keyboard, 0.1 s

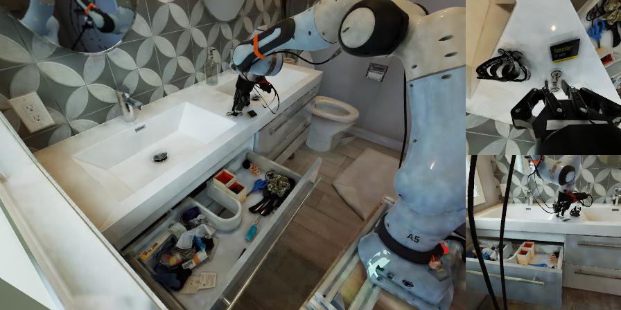R 11 507 917, -31 95 0, 10 3 -99, 36. Camera 524, 0 64 77, 100 0 0

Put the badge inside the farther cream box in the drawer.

> d5 r5 s4 i5 q5 l2 x1
